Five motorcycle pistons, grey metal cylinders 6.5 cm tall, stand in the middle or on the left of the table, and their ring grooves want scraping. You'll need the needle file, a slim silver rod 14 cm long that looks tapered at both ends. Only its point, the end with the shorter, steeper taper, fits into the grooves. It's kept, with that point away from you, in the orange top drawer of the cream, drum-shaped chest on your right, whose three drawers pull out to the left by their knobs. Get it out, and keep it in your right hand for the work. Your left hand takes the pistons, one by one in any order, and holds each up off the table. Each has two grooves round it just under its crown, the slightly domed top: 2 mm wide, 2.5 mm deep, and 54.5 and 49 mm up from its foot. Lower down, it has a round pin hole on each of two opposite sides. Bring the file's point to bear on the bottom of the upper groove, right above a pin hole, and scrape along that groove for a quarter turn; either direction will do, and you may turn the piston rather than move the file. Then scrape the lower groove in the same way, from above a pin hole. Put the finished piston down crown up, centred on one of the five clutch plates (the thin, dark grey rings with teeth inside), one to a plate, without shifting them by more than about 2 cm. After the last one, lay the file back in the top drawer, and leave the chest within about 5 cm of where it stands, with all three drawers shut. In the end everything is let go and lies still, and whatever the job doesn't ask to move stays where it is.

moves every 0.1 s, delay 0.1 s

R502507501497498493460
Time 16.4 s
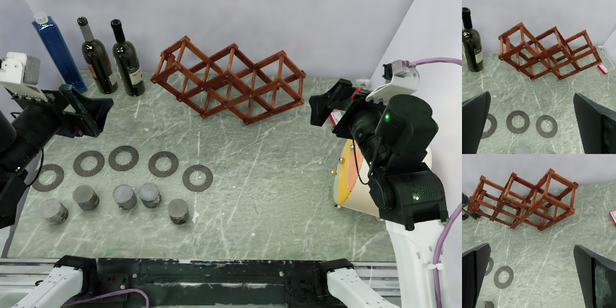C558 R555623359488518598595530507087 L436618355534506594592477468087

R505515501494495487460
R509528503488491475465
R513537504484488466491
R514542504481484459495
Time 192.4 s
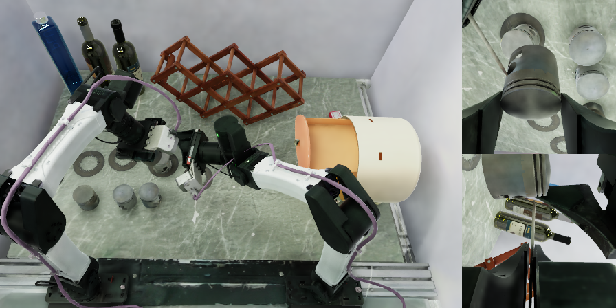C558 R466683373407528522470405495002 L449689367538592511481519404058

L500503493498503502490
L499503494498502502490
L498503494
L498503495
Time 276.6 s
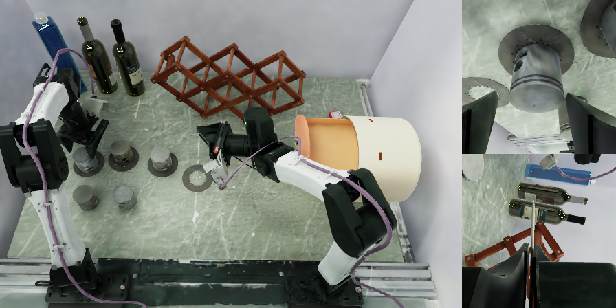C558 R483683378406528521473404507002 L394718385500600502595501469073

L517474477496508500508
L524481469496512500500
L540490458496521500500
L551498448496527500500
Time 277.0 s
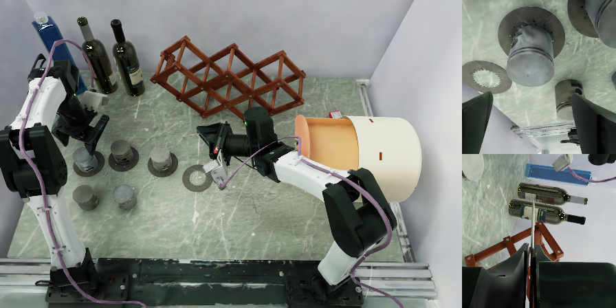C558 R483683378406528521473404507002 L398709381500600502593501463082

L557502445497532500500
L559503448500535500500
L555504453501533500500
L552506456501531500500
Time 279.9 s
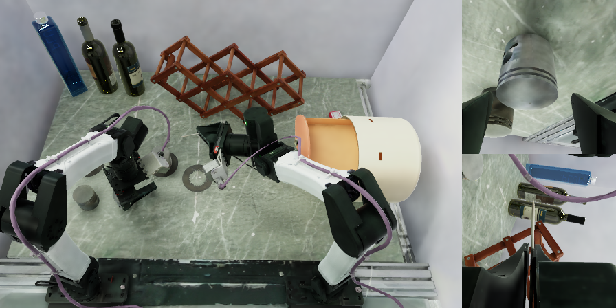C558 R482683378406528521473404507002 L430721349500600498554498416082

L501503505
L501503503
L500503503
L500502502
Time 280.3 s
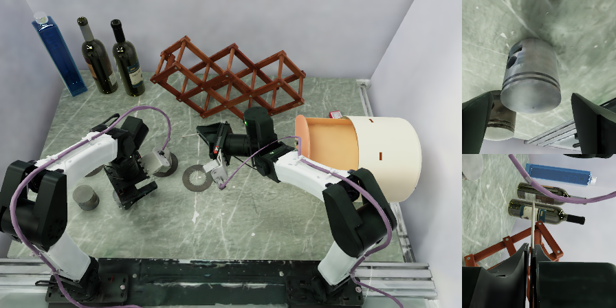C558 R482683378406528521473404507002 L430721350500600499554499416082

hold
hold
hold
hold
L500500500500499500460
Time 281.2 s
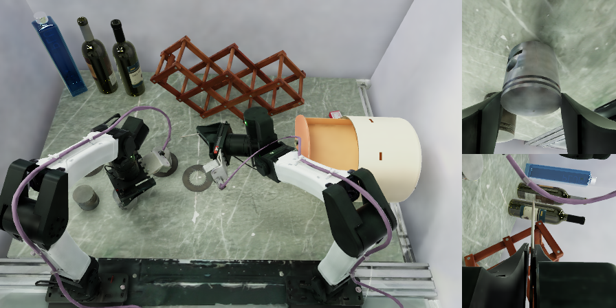C558 R482683378406528521473404507002 L430722350500600499554499416058

L500500500500499500460
L500486500
L500472500
L500450501
L500431501
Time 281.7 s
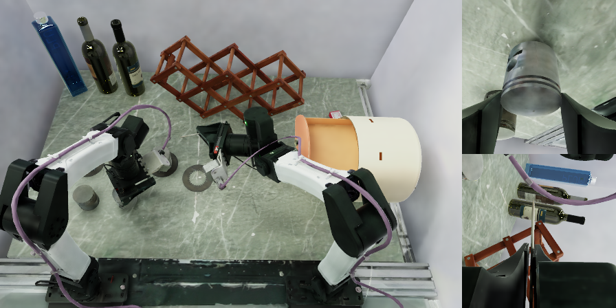C558 R482683378406528521473404507002 L431720351500600499554499416058

L502432499502504498490
L502439494502507497490
R489500496502499499499 L506458492503517494490
R479500492504499499499 L511471495505525491490
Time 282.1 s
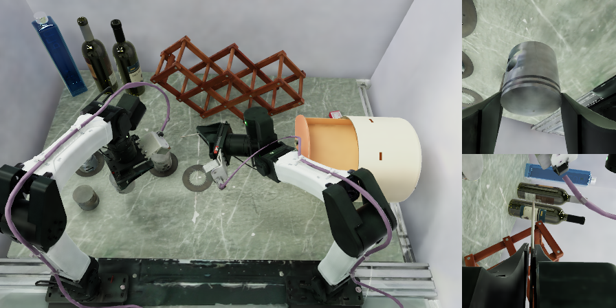C558 R482683378406528521473404507002 L432704355501600503552501415058

R465500488507498498499 L521480504509537486490
R454502483510497497499 L527482512514545482490
R458500486510498498499 L530484515516548480490
R467498492510500499499 L532485517517549479490
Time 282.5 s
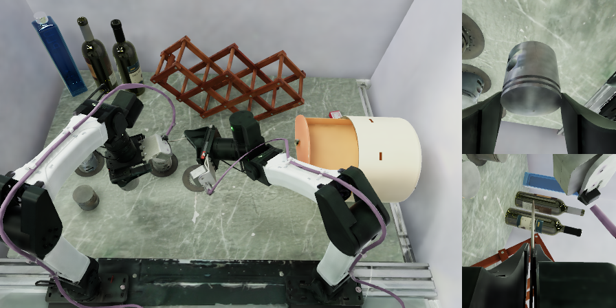C558 R473684374406529519471404502002 L435700355512599505525501403058

R483496499508501500499 L531483518515541481490
R492494503507502500499 L531480519513534483490
R496494503505501501499 L529476519511522487490
R497494501504500501499 L529471521509514490490
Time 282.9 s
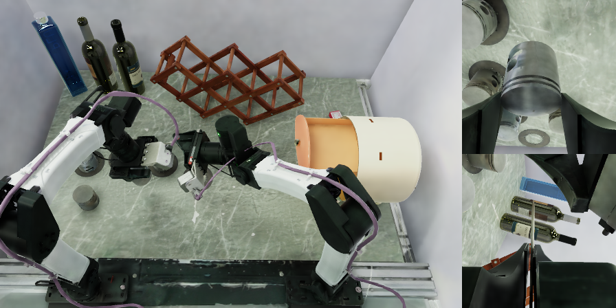C558 R467684373407530521469405498002 L442699359528596505489509401058

R496495500504500501499 L526474519506508493490
R497496499504500501499 L524479514504505494490
R497497499503500501499 L517486505502504495490
R497498499 L512488500501502495490
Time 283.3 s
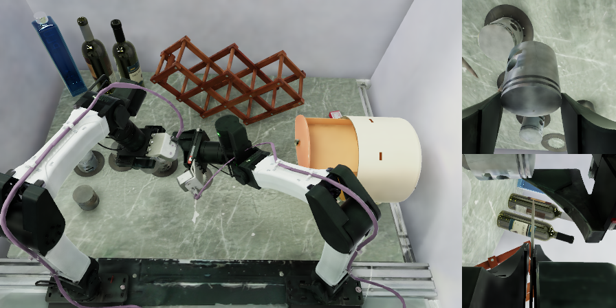C558 R467683373407529522470405496002 L447695365532594508483514403058

L509488499501502495490
L509487500502501495490
L509487501502502495490
L510487502502501495490
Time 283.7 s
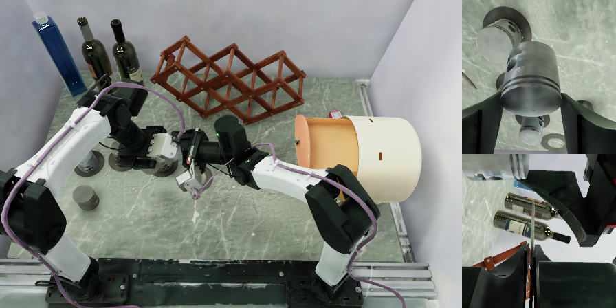C558 R466683373407528523470405495002 L447695364532595507482513403058

L509489502502501495490
L507493500502501496490
L503497499
L501498499
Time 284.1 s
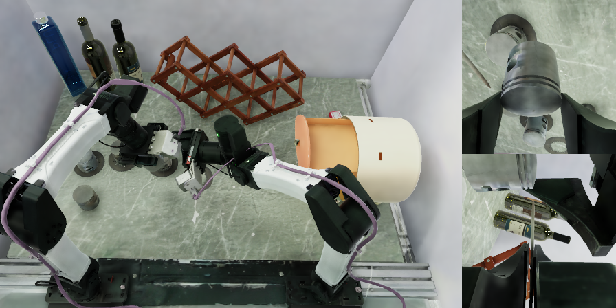C558 R466683373407528523470405494002 L450692365535593508482515403058

L500498499
hold
hold
hold
hold
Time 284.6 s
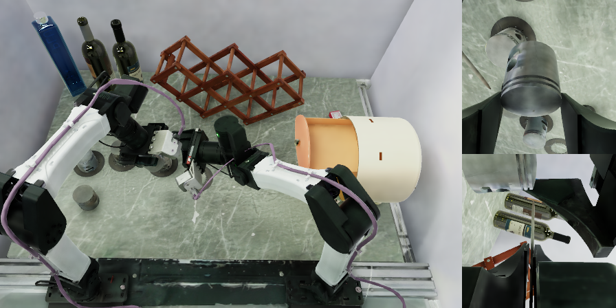C558 R466683373407528523470405494002 L450692365536593508482515403058

hold
hold
L500502501
L500502501
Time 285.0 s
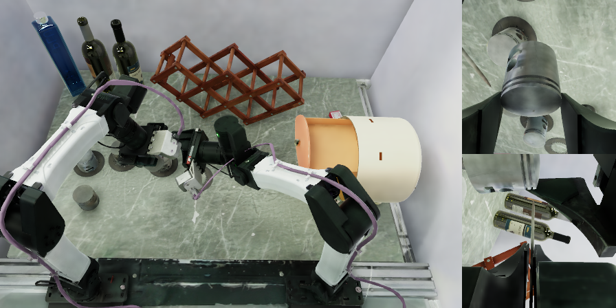C558 R466683373407528523470405494002 L450691365536593509482516403058

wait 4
L499501501
L499500502500501501490
L499500503
L499500505
L498499505
L498499505500502501490
L499499505
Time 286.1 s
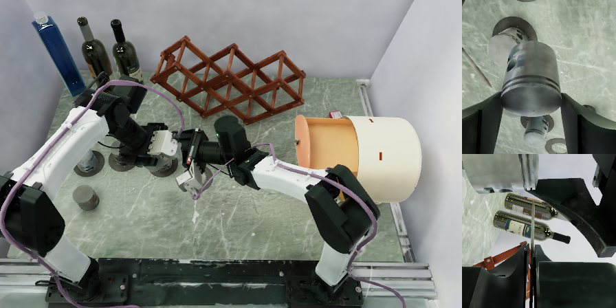C558 R466683373407528523470405494002 L450691365536593509481517403058

L499499505
L499499505
L498499505
L499500504
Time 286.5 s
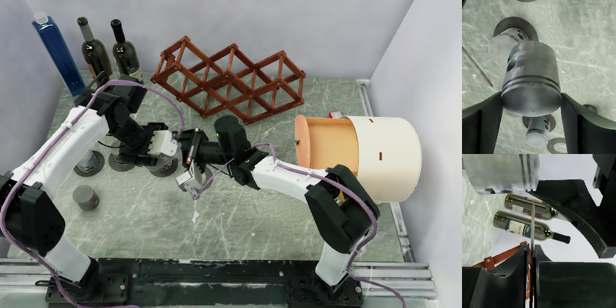C558 R466683373407528523470405494002 L450691365536593509480517404058

L499501501
L498502499
L498501499
hold
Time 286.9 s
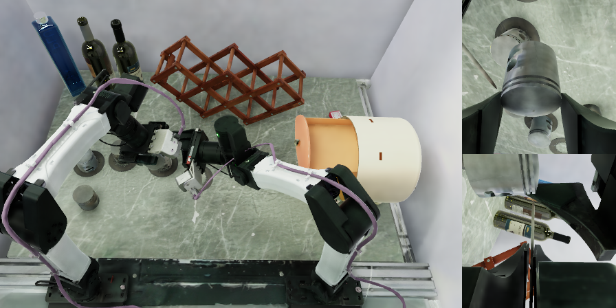C558 R466683373407528523470405494002 L450691366536593508479517404058

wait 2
L499500501
L498500502
L498499502
L498499502
L499500502
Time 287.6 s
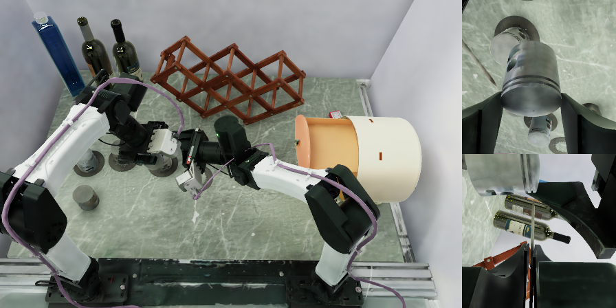C558 R466683373407528523470405495002 L450691366536593508479517404058

hold
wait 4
L500499503503508501490
L501499505506515502490
L502498507508522502490
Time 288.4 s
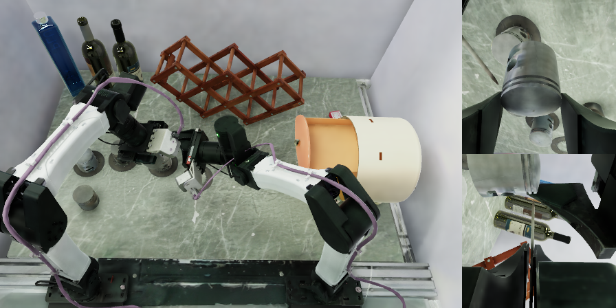C558 R466683373407528523470405495002 L450691367536593508476518404058

L503498507510525503490
L503498507510526503490
L504498507510525503490
L503498506508521502490
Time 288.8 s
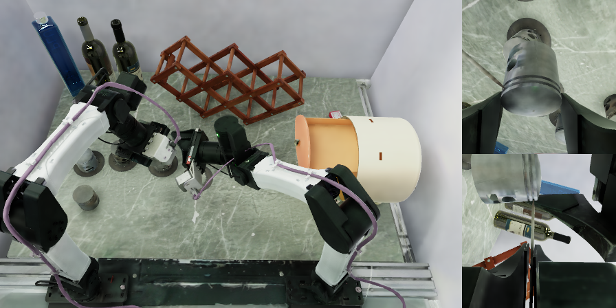C558 R466683373407528523470405495002 L450691369536593508456524414058

L503498504507516502490
L502499503505512501490
L502499502504509501490
L502499501502504500490
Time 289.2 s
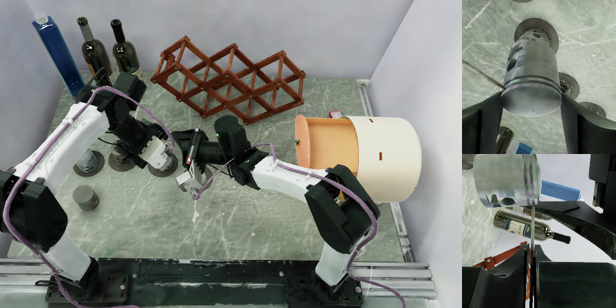C558 R466683373407528523470405495002 L450690370535593508443528423058

L502499500500499499490
L502499500
hold
L502499500
L502499500
L502499500
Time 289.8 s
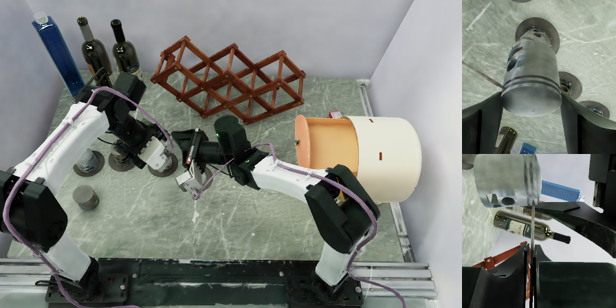C558 R466683373407528523470405495002 L450690370535593508442528424058

L502499500
L502499500
L502499500
L502499501
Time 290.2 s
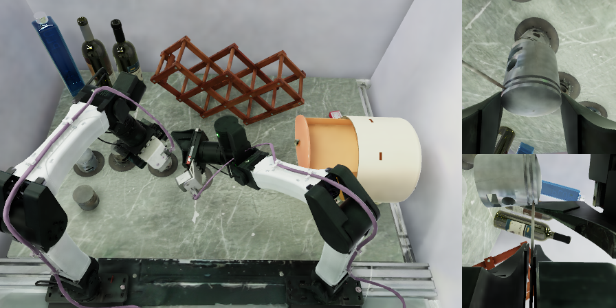C558 R466683373407528523470405495002 L450690370535593508443528423058

L502499501
L502499501
L502499501
hold
L502500501500498499490
L502501501499495499490
L502501501496488498490
L501501502494482498490
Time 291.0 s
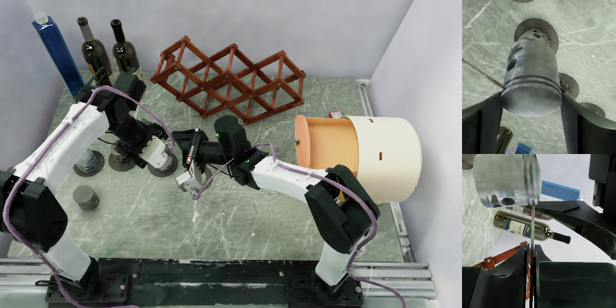C558 R466683373407528523470405495002 L450690370536593508446527421058

L501499502490472497490
L500498501487465497490
L500498500484460496490
L500499498483458496490
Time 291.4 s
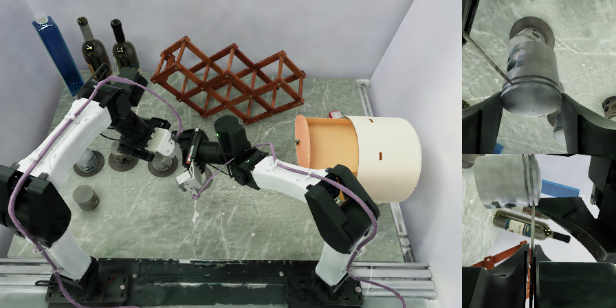C558 R466682373407528523470405494002 L450690371536593508468521408058

R500501498 L501500498483457496490
R500501498 L501502498483456496490
R500501498 L501502498483455495490
R499501497 L501501500483455495490
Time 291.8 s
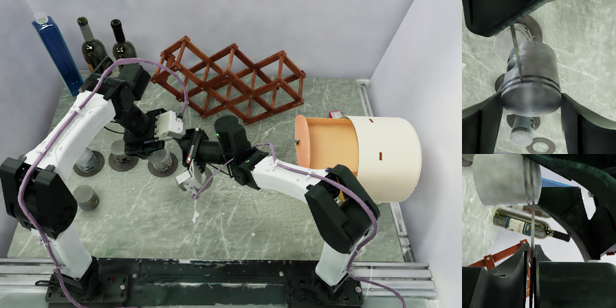C558 R466683374407528524470405495002 L451690371536593508507505400058

R499500497 L500499501483454495490
R499500497 L499497501483454495490
R499500498 L499497499483455495490
L500498498483455495490
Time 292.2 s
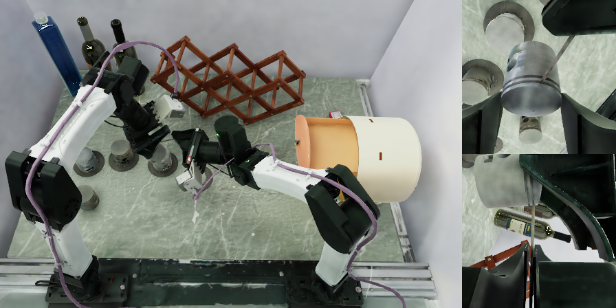C558 R466683373407528523470405495002 L451690372535593509548490413058

L501500497482455495490
L502502497482455494490
L502502497483460495490
L503502498485464495490
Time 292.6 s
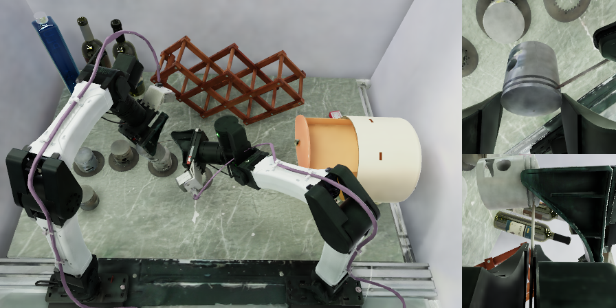C558 R466683373407528522470405495002 L450690372535593510578477442058

L502501498488473496490
L502500498491480497490
L502499498494488498490
L502499498496493498490
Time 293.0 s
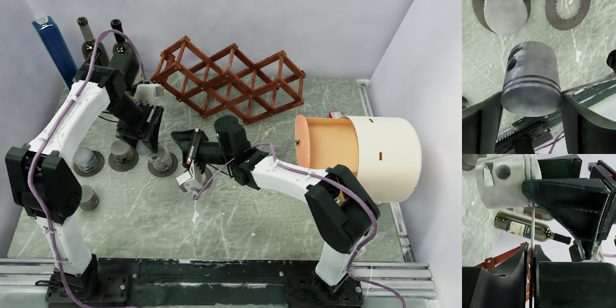C558 R466683373407528522470405495002 L450690372535593509589470466058

L502500498497496499490
L502500498498497499490
L502500498
L502500498
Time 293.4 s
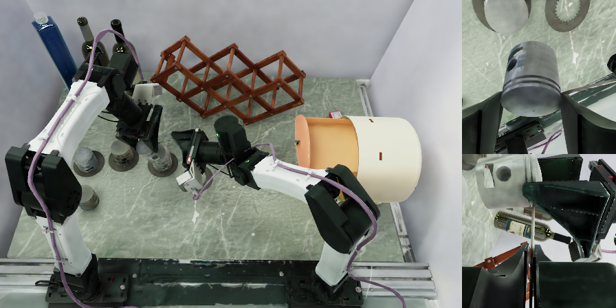C558 R466683373407528522470405495002 L450690372535593510590469471058

L501500498
L501500498
hold
L501500498
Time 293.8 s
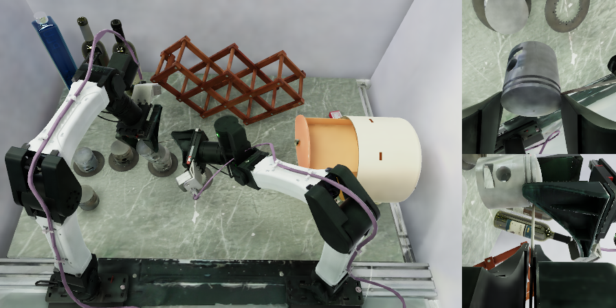C558 R466683373407528522470405495002 L450690372535593510591469472058

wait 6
L496502497
L492504496
L489505495
L486505495
R501496502 L484502496505507502490
R501495503 L484500497508513504490
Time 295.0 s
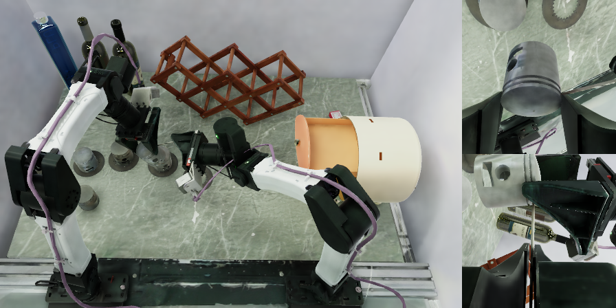C558 R466684372407529522469405496002 L449692371538592506590465474058

R501494503 L488497496515528506490
R501494503 L491494495520541507490
R501494503 L493493493525554508490
R501495503 L495492492529563509490
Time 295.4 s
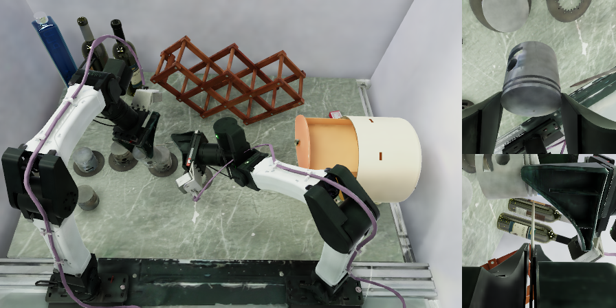C558 R466684372407529522469405496002 L447693370539592506582469451058

R501495503 L496493492531569510490
R500495502 L494493494532571510490
R500495501 L493494497532568510490
R499495501 L493495500531566510490
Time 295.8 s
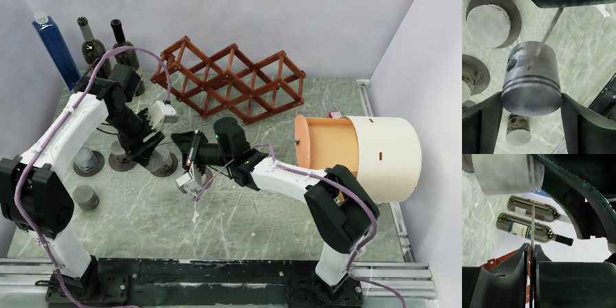C558 R466684372407529522469405495002 L449691366540592505538489408058

R500496501 L493496502526553509490
R499496501 L494496504521541509490
R499496501 L496496506515526507490
R499497500 L497496508511516507490
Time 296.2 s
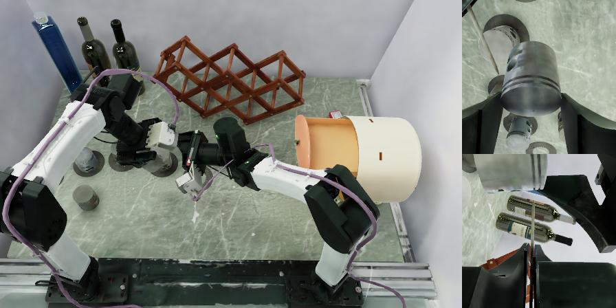C558 R466684372407529522469405495002 L449691364540591505491509401058

R500496501 L497496507508509506490
R500497501 L497495507507505506490
R500497501 L495496507506503506490
R499497500 L494496508506503506490
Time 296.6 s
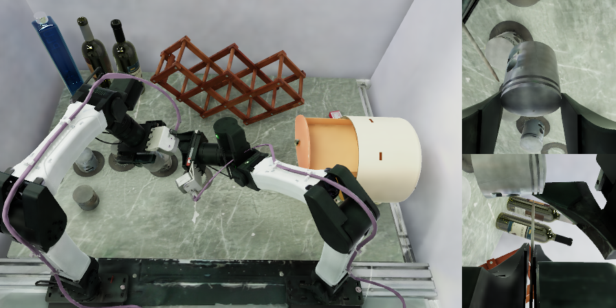C558 R466684372407529522470405495002 L450691365540591505483513402058

R499497500 L493495508506502506490
R499497500 L493495508506502506490
R500497501 L493496508506502506490
R500497501 L493496508506502506490
L493496508505501505490
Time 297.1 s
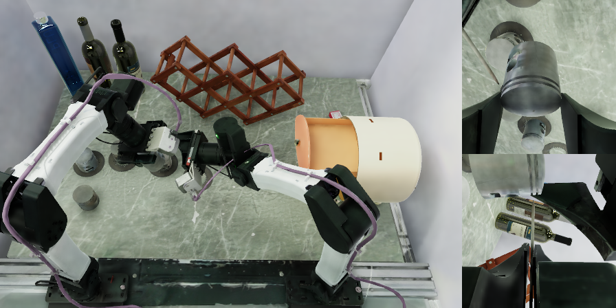C558 R466683372407529522470405495002 L450690365540592505482513403058

L494497506504501504490
L495498504503500503490
L497500502
hold
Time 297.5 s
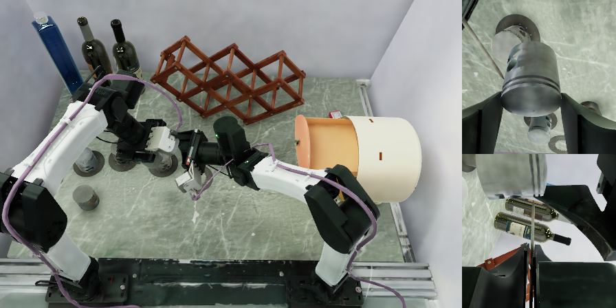C558 R466683372407528522470405495002 L449690366536593508480516403058

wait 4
L500500498
L500500497
L500501496
L501501495
L500501494
L500502494
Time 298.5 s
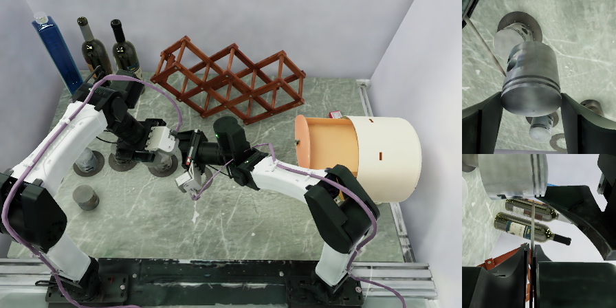C558 R466683372407528522470405495002 L449689367536593509480518404058

L500503495
L500503496
L500503496
L499503496
L499503496
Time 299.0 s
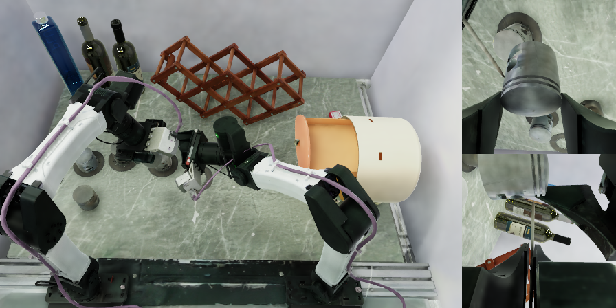C558 R466683372407528522470405495002 L449689366536593509479518404058

L500501497
hold
hold
hold
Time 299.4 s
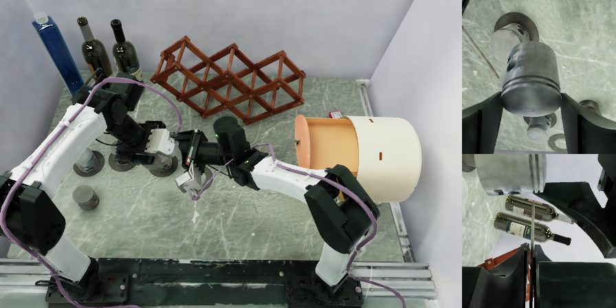C558 R466683372407528522470405495002 L448690365536593509479517404058

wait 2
L501500502502508501490
L502499505506516501490
L503499507508523502490
L504498508510527503490
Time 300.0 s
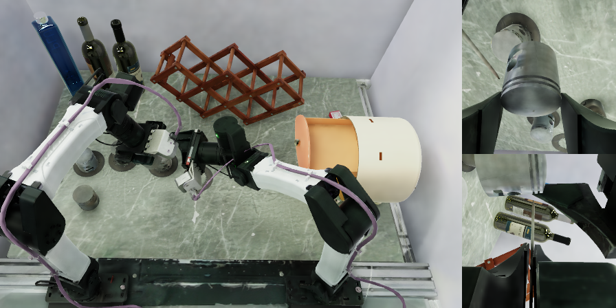C558 R466683372407528522470405495002 L449690366536593509474519405058

L504498508510528503490
L505498508510528503490
L504498506509523502490
L504499505507519502490
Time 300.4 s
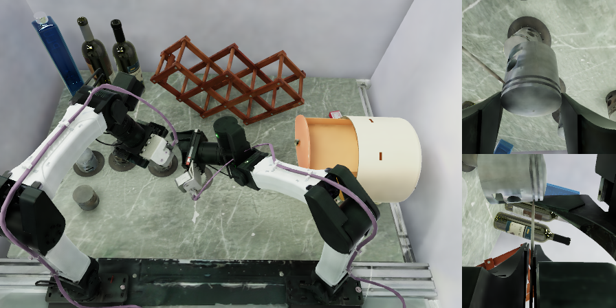C558 R466683372407528522470405495002 L449689368535593509453526416058

L503499504505514501490
R500502499 L503500503504511501490
L502500502502505500490
R500502499 L501500500500501499490
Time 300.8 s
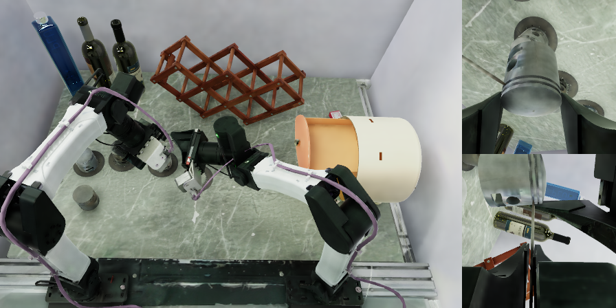C558 R466683373407528522470405495002 L450689369535593509444528422058

R500502499
hold
hold
hold
hold
R500502499
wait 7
L502501500499498499490
L502502501498496499490
L502501501495488499490
L502501502493482498490
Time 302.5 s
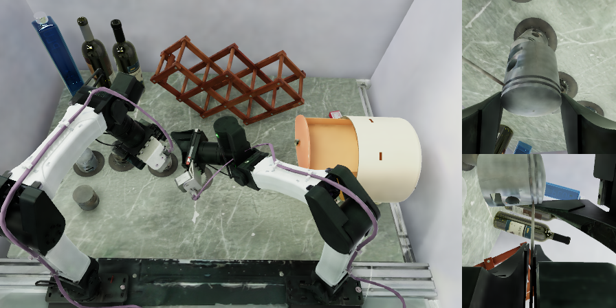C558 R466683373407528522470405495002 L450689368536593508445528421058

L501500503489472498490
L499498504487465498490
L499499506484459498490
R500503500 L499500506483457498490
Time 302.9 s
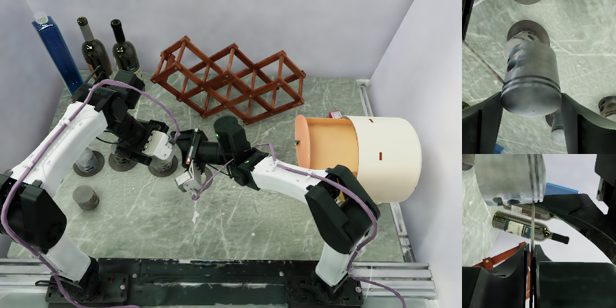C558 R466682373407527523471405494002 L450688367538592508466522408058

R500504499 L499503506482455498490
R500504499 L499504507482455498490
R500504499 L499504507482454498490
R500504499 L499504507482454498490
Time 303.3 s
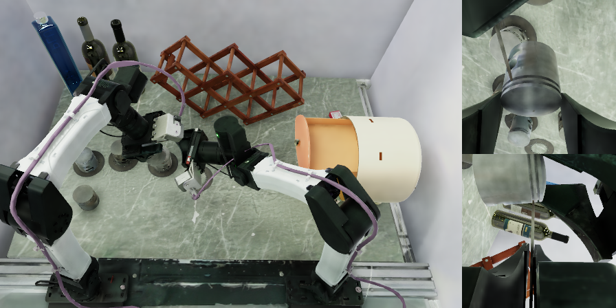C558 R466682373407527523471405494002 L451688367538592508505506400058

R500503499 L497502508482453498490
R500503499 L495500508482453498490
R500502499 L495500508482453498490
R500502499 L496501507483454499490
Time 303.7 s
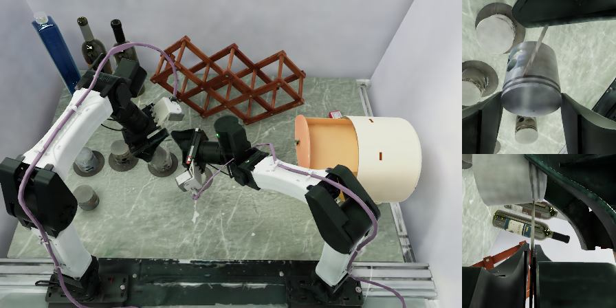C558 R466682373407528523470405494002 L451688368538592507545488411058

R500503499 L497503508483454499490
R500503500 L498505508482454499490
R501503500 L497505509484458499490
R500502500 L497504509486462499490
